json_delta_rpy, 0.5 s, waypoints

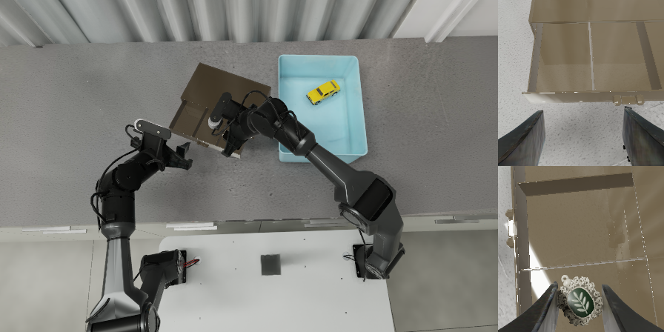R 331 102 107, 21 42 -88, 87 -49 -2, 31. L 293 245 142, 66 -30 -69, -41 -91 0, 56. Camera 4 56 824, 31 0 -95, -3 -100 -1

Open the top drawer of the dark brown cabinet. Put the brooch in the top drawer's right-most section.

{"right": {"position": {"x": 2.0, "y": -0.1, "z": -11.6}, "rotation": {"roll": 0.3, "pitch": -1.4, "yaw": -0.3}, "grip": 0.20}, "left": {"position": {"x": 0.3, "y": -0.3, "z": 0.7}, "rotation": {"roll": 0.1, "pitch": 0.5, "yaw": -0.2}, "grip": 0.57}}
